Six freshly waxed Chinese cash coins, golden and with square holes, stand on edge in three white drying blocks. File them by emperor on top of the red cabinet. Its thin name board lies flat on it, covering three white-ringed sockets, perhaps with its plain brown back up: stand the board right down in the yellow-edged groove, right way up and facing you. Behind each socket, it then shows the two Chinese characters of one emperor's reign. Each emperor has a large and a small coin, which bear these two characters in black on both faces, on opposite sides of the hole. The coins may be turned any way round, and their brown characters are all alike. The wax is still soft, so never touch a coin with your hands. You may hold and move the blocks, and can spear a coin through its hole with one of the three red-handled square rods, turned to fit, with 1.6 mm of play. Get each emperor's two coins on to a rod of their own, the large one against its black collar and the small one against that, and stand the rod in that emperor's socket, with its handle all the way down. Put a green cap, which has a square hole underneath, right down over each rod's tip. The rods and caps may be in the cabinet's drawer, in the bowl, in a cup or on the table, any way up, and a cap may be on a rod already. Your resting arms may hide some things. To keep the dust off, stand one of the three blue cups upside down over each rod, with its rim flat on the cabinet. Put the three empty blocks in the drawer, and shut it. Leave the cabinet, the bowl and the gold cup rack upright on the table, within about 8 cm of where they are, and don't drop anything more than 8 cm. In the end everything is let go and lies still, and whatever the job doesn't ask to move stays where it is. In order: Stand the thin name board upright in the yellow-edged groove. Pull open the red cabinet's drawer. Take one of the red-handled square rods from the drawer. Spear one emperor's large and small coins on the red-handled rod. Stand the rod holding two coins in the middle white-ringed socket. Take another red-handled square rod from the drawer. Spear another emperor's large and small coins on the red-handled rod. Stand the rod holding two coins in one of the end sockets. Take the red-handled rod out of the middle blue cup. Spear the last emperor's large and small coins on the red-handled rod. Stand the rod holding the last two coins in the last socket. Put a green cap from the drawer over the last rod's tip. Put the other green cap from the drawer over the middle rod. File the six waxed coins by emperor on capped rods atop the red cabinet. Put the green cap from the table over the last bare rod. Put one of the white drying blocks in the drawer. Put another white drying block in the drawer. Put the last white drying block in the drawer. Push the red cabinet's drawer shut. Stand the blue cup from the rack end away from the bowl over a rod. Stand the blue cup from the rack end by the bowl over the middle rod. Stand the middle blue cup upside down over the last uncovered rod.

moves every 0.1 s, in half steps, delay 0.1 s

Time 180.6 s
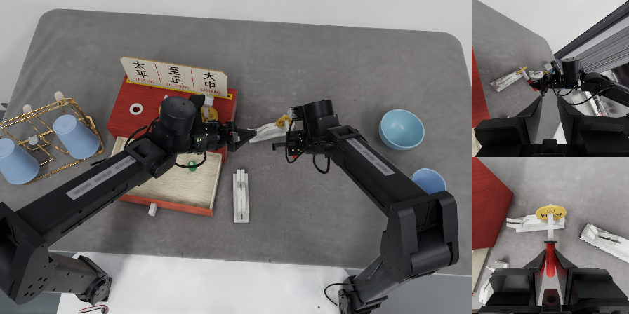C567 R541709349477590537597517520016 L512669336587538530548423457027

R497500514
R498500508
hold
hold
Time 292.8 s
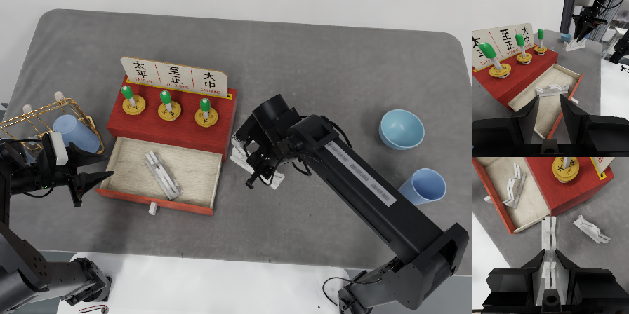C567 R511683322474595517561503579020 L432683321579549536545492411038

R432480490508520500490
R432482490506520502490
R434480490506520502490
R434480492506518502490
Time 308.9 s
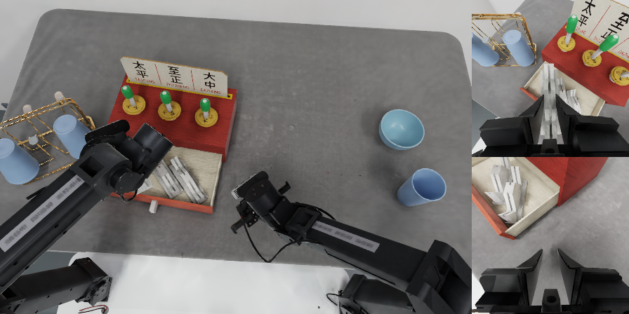C567 R511713310464582544578501562030 L444681323472584547586501550020

L476554533508488504490
L476554535508488504490
L476556533508490504490
L478556531506492504490
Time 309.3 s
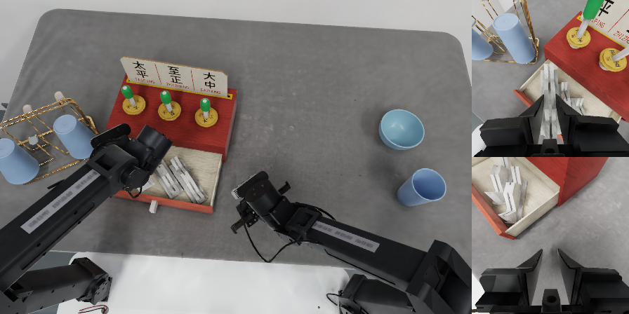C567 R511713310464582544578501562030 L440694328468584545583501556020

L483554523506494504490
L489548515506498504490
L491532509506498504490
L492524507506498504490
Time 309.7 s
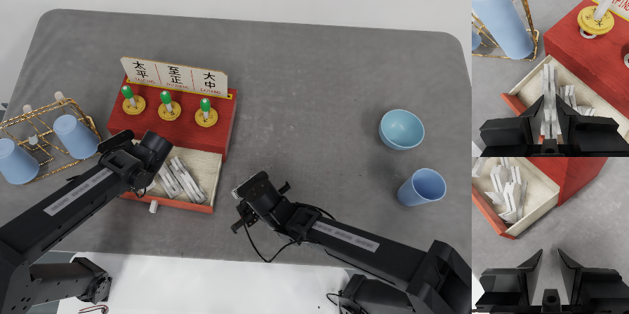C567 R511713310464582544578501562030 L440705329468583545582501558020

L492520506506498504490
L490520505504498504490
L490514505506498504490
L490510503506500504490
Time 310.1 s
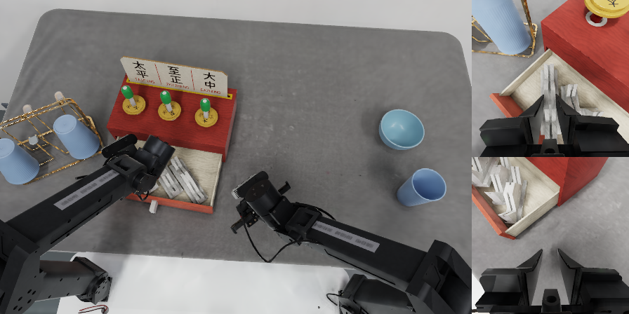C567 R511713310464582544578501562030 L440709330468583545582500558020

L492504504504500504490
L492504504504500504490
L492506504504500504490
L490508503
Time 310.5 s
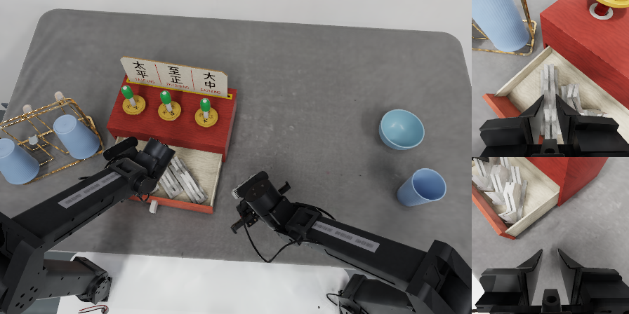C567 R511713310464582544578501562030 L440712330468583546582500558020

L492504504502498506490
L492502502
L492500498
L492500496
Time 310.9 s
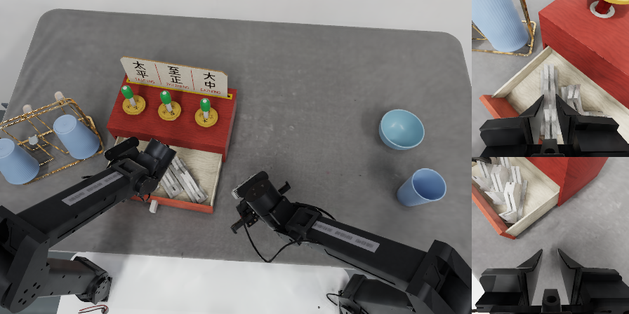C567 R511713310464582544578501562030 L439712331467582546582500558020

L492500496
L492500496
L492500496
L492500498
L492500498
L492500498
L494500498
L494500498
L494500498
R499474514512506505500 L494500500500500502514
R500450528523514509500 L496500500500500502512
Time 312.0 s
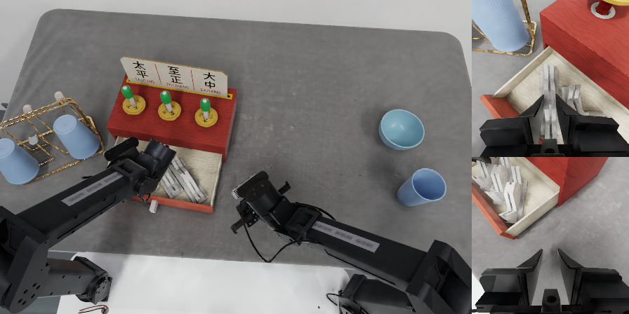C567 R511710311464580548580499561030 L438712330465582546581501559026

R500432536529518514500 L500500500500502500508
R502432536529520514500 L508498502
R502432536529520514500 L508462500
R504432536531520514500 L508426500
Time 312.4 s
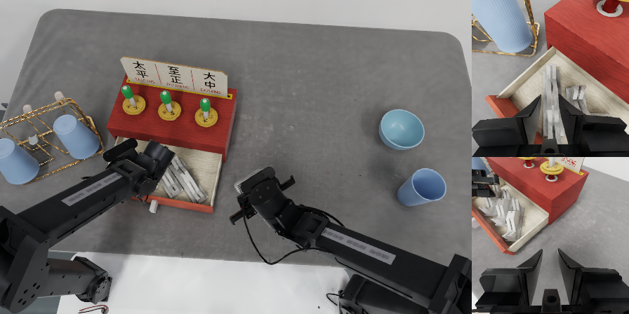C567 R511699317464567565585496552030 L437711330464582545581503558030

R504430536531520514500 L509428483500514496500
R502430536531522514500 L510454461498526498500
R501456524519514511500 L515480445496538498500
R499476512510506507500 L518492441496542496500
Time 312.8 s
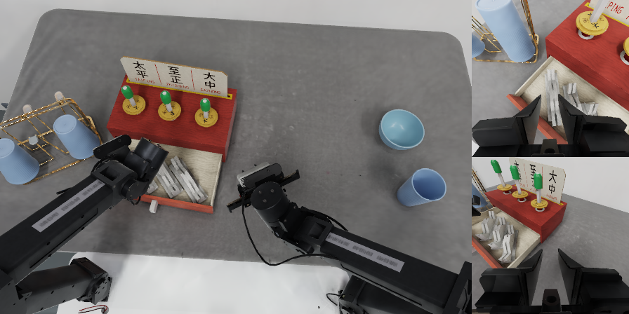C567 R512688323468552579591494541030 L438700324471581551588501548030

R500492504 L518498443498544496469
L517502445498546498469
L517508447500546498483
L519512449502546498500
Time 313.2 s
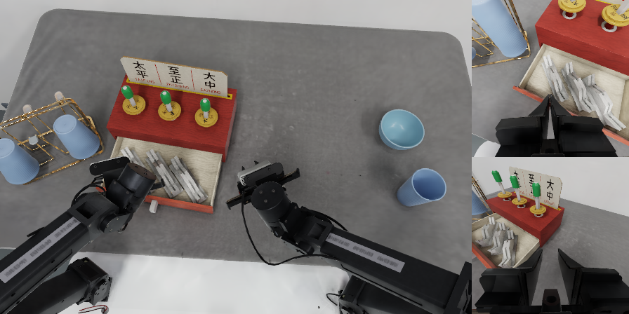C567 R512687323467551580591494541030 L440700313486582556598502522000

L519516455504546498500
L521518459504546496500
L522524465506542496500
L524528471506540496500
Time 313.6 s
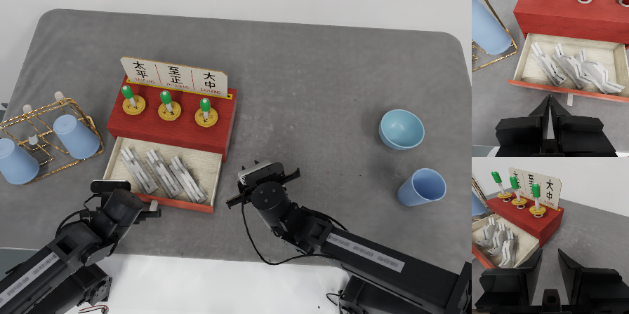C567 R512687324468550580591494541030 L441705304501580559600502496000

L518540493504526496500
L517550511502514494500
L520528531504508492500
L525500546506506492500
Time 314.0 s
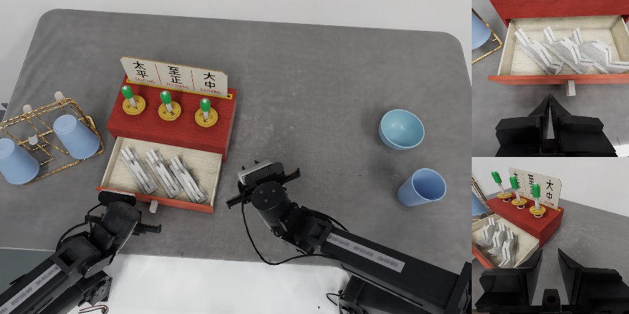C567 R512687324468550580591494541030 L442715304506581558599504485000

L526486560506506492500
L528484566507504490500
L530484572507506490500
L531480582511504491500
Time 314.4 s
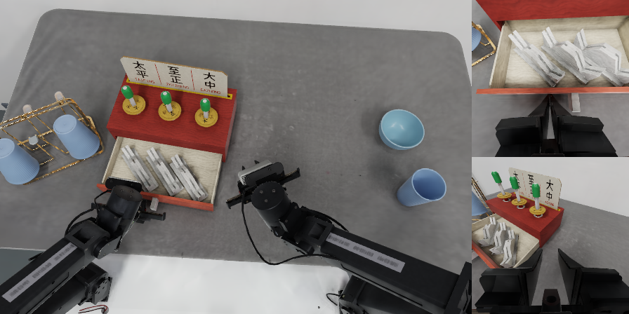C567 R512687324468550580591494541030 L443716314505583556599504485000

L531476586511504491500
L531476586511504491500
L531476586511506491500
L531478588513506491500
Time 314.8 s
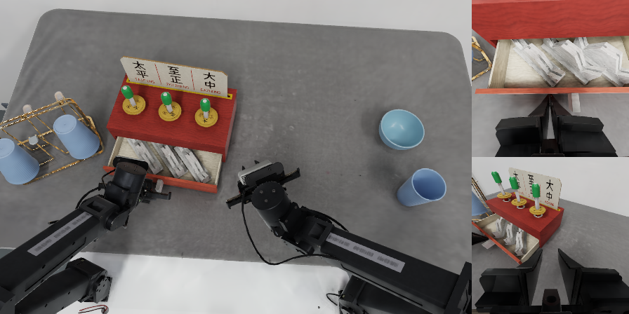C567 R512687324468550580591494541030 L445716325505583556599504485000

L531478582513504491500
L530476572511504491500
L526478560511504491500
L521480543511504491500
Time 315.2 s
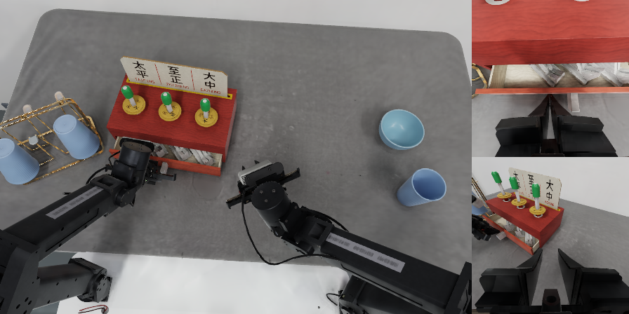C567 R512687324468550580591494541030 L447716336506582557599503485000

L520480537509504491500
L520482537508504493500
L520482539508504493500
L520482535508504493500
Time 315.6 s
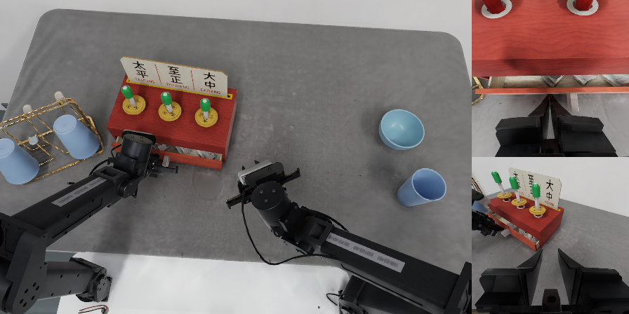C567 R512687324468550580591494541030 L448716340506582557599503485000

L518482533508504493500
L520482533508504493500
L520482533508504493500
L518480531508504493500
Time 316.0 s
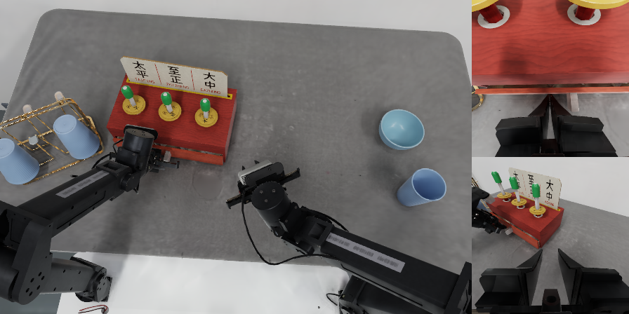C567 R512687324468550580591494541030 L449716343506582557599503485000

L517482525508504493500
L517482521508504493500
L517480521511504491500
L517480521511504491500
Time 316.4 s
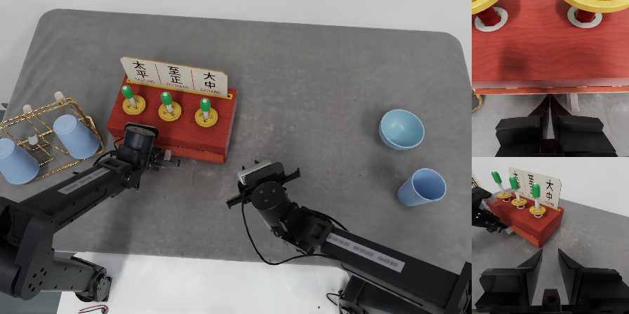C567 R512687324468550580591494541030 L449716343506582556599503485000

L517480521510504493500
L517480521510502493500
L515480521510502493500
L513482521510502493500
L508470496510502493500
L506460472510502493500
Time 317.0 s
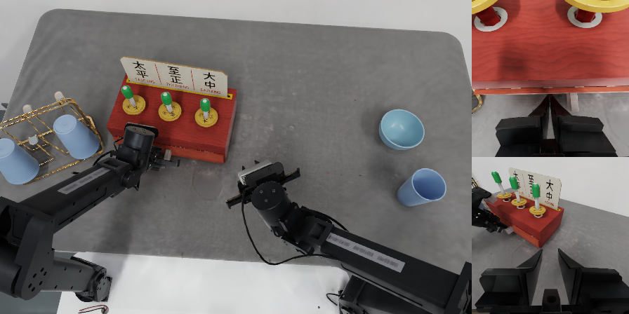C567 R512687324468550580591494541030 L449713343509580559599501484000

L488456461508492496540
L471470454502484502540
L450472463502472504540
L439468476506464504540
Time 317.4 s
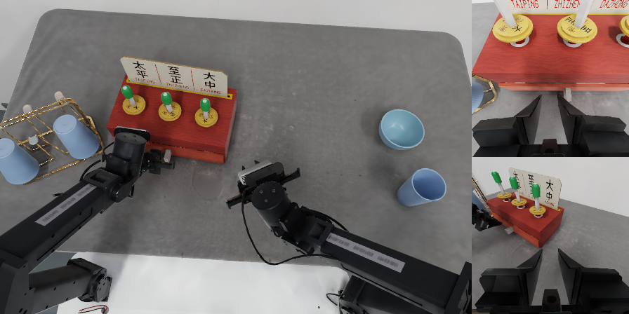C567 R512687324468550580591494541030 L444703338502575566600502494050

L435464484508460504536
L433464484508458504521
L433462484508458504507
L433458486508458502500
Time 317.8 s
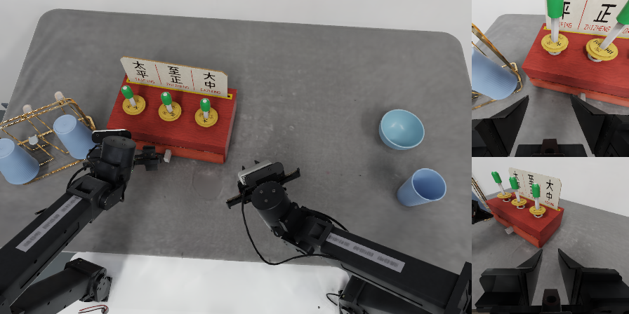C567 R512687324468550580591494541030 L434696337485570570599504517078

L435458486510460503500
L435458486510460505500
L435458486510458505500
L433456486510458505500
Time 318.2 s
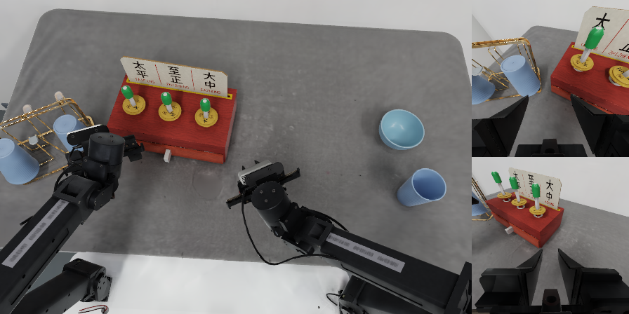C567 R512687324468550580591494541030 L423686337466563570591503541078

L435458486510460503500
L435460488510460503500
L452484495504474502500
L470504500500488502500
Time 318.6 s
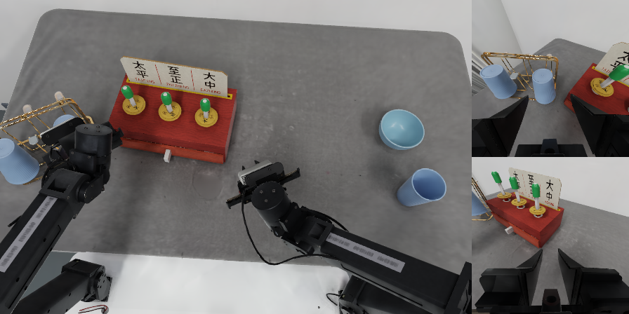C567 R512687324468550580591494541030 L412678336450557565580501561078

L484514503
L490514503
L492516504496498502500
L490516503
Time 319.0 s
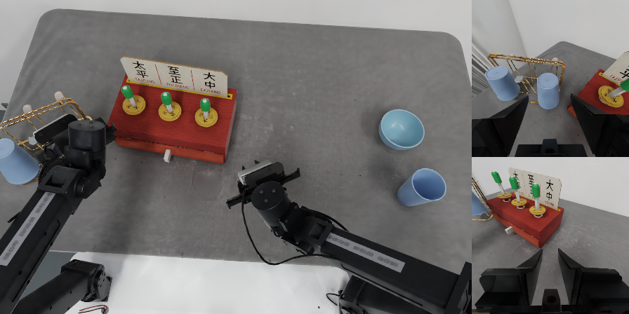C567 R512687324468550580591494541030 L409680338448556565578500563078

L488514501
L492512500
L498510496
L500510494
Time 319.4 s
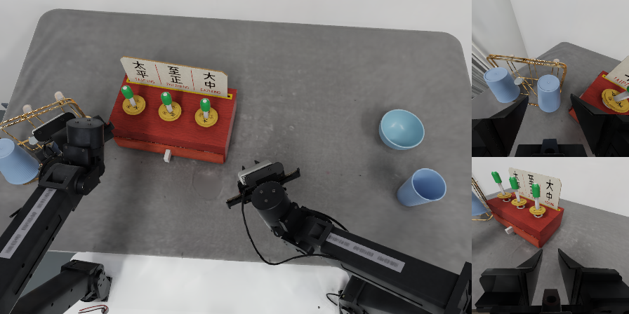C567 R512687324468550580591494541030 L408680339447556564577500563078

L500510492
L500510492
L500510492
L500508494
L500504496
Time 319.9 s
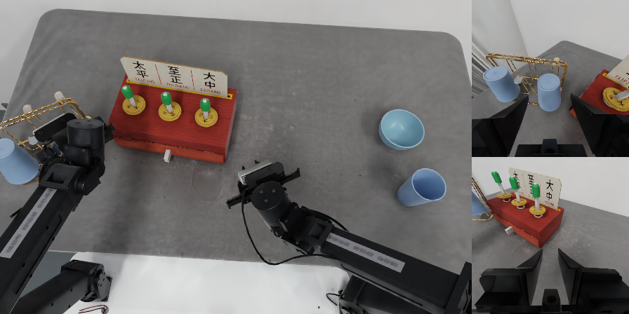C567 R512687324468550580591494541030 L408681339447557564578501563078

hold
hold
hold
hold
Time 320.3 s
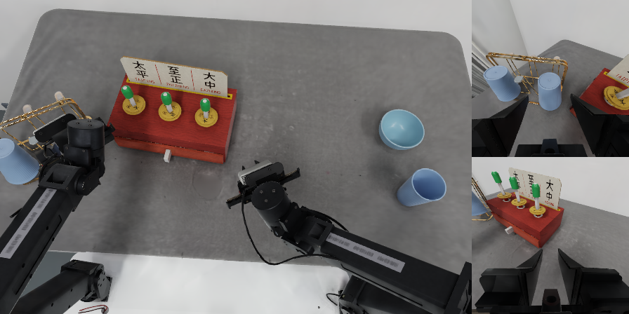C567 R512687324468550580591494541030 L408681338448557563578502563078

L487512515500500498500
L476522529500498496500
L482516525
L486512525
L484514525
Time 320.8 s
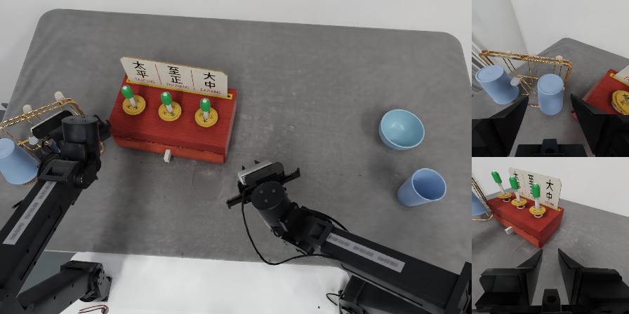C567 R512687324468550580591494541030 L404685342448558562577501564078

L487514521
L489510519
L489508517
L489510515
